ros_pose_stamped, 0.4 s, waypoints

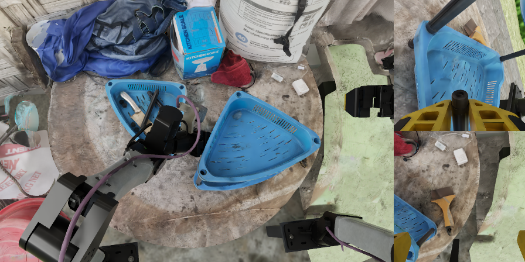R 277 -362 302, 46 -2 -89, -4 -100 0, 94. L 287 -29 93, 14 -88 -46, -48 -47 74, 15. Camera 65 92 832, 32 -10 -94, -12 -99 7
right_pose: {position: {x: 0.2769, y: -0.3615, z: 0.3020}, orientation: {x: 0.971, y: -0.019, z: 0.238, w: 0.006}}
right_gripper: {position: 0.0944}
left_pose: {position: {x: 0.2873, y: -0.0290, z: 0.0931}, orientation: {x: 0.835, y: -0.177, z: 0.189, w: 0.485}}
left_gripper: {position: 0.0146}

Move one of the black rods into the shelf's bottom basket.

right_pose: {position: {x: 0.2768, y: -0.3615, z: 0.3021}, orientation: {x: 0.971, y: -0.018, z: 0.238, w: 0.006}}
left_pose: {position: {x: 0.2847, y: -0.0385, z: 0.0855}, orientation: {x: 0.815, y: -0.229, z: 0.230, w: 0.480}}
left_gripper: {position: 0.0081}
